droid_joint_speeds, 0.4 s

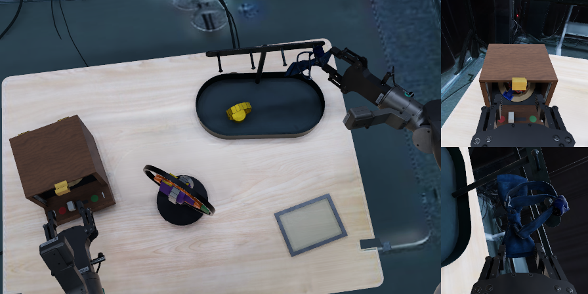R joints 53 42 -97 -32 -3 -53 -32, 595 -308 120, 76 64 -10, 32 -24 92, 41. L joints 35 46 32 -127 -25 -10 60, 332 266 157, 94 23 -26, 24 -97 0, 48. Camera 120 -1 1121, 30 -4 -95, -13 -99 0

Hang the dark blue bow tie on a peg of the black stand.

[-0.02, -0.06, 0.00, 0.11, -0.02, -0.05, -0.03, 1.00, 0.00, 0.00, 0.00, 0.00, 0.00, 0.00, 0.00, 0.33]
